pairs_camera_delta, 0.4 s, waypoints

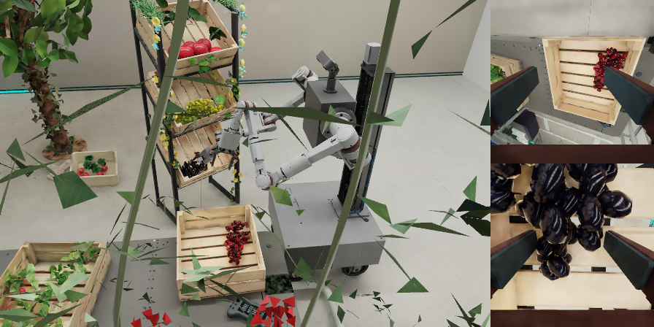R -337 15 2535, -58 44 69, -49 -86 14, 77. L -118 19 1762, -31 86 40, 94 21 28, 76. Camera 1419, 0 -83 -56

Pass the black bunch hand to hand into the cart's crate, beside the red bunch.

R: position x=+0 y=+0 z=+0 rotation rx=-0.1 ry=-0.1 rz=+0.1 grip=-2 | L: position x=+1 y=+0 z=+4 rotation rx=+0.0 ry=+0.4 rz=-0.2 grip=+2
